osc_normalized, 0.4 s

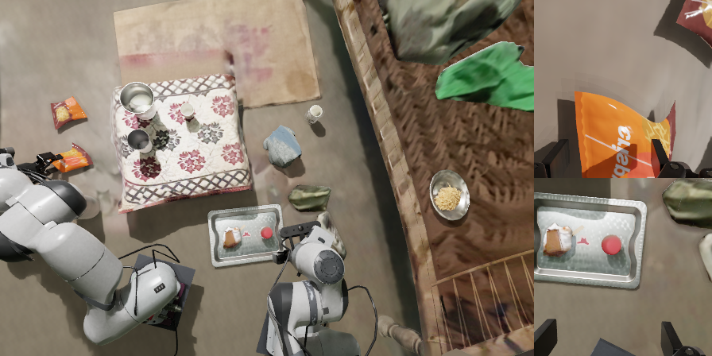R 259 -138 381, 0 0 -100, 46 -89 0, 88. L 321 815 37, 55 -25 -80, 74 -31 60, 70. Camera 289 115 1386, 17 -10 -98, 28 -95 15

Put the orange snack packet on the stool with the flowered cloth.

[0.000, 0.000, 0.000, 0.000, 0.000, 0.000, -0.99, 0.022, -0.031, -0.052, 0.000, 0.000, 0.000, -0.58]
